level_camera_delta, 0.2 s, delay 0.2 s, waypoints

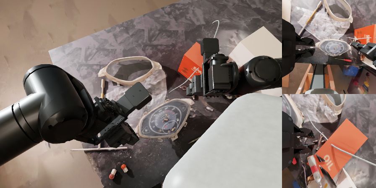R 207 730 247, 3 99 13, 100 -2 -2, 22. L -23 646 81, 33 94 0, 57 -20 -80, 8. Camera 772, 0 95 32, 100 0 0

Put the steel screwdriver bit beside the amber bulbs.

R500504499499500499499 L502576429501514507492
